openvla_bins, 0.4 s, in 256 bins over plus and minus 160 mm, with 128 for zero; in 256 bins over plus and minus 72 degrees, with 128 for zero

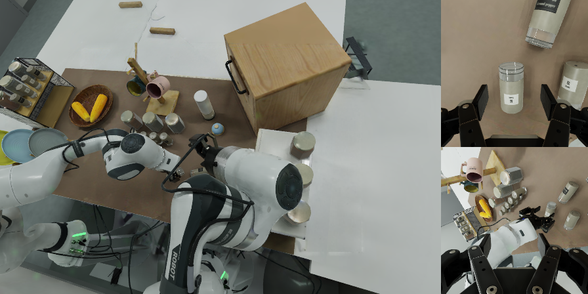R -66 20 611, -51 -13 85, 45 80 39, 68. L -204 108 938, 17 35 92, 43 81 -39, 68. Camera 936, -17 -35 -92

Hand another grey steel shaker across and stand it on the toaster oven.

128 128 128 128 128 128 198 128 128 128 128 128 128 197
